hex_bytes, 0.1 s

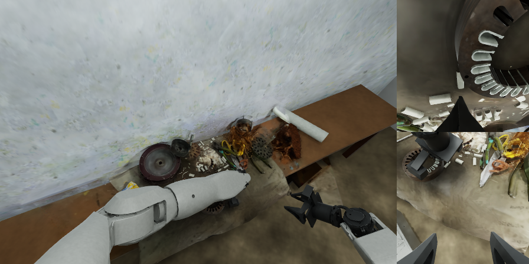R 349 764 231, -59 65 49, 64 0 77, 55. L 109 917 362, -22 94 27, -95 -15 -27, 0. Base. Camera 958, 0 80 60, 100 1 0

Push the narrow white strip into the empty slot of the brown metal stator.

80080080080080080062A7F180B8317F18037FBFFF800800800
